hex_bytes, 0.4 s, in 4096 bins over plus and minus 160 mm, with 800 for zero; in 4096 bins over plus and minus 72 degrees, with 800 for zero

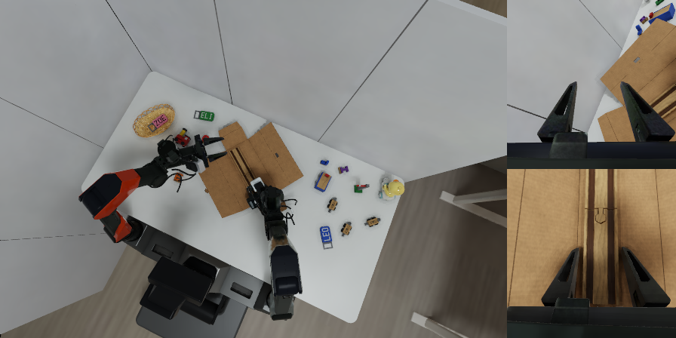R 3 1087 155, -38 65 66, 87 2 49, 51. L -109 915 271, 96 8 28, 14 73 -66, 52. Camera 1103, 0 98 20, 100 0 0

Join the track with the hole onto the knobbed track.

8808206C07F580B80571C8008008008008008006C2
